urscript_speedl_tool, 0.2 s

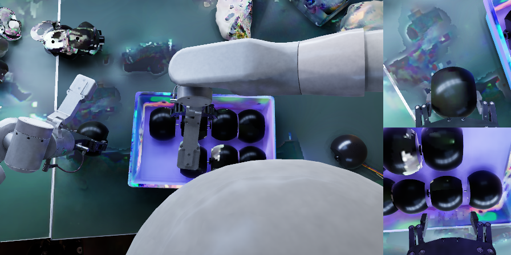R 5 778 249, 0 100 6, -100 -1 5, 70. L -257 819 200, 10 96 28, 94 1 -35, 68. Camera 899, 0 96 27, 100 0 0

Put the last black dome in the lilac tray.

speedl(in_tool([-0.015, -0.092, -0.019, 0.01, -0.01, 0.01]), a=5) # right
rq_move(0) # right
speedl(in_tool([0.014, 0.011, -0.033, 0.00, 0.00, 0.00]), a=5) # left
rq_move(158) # left
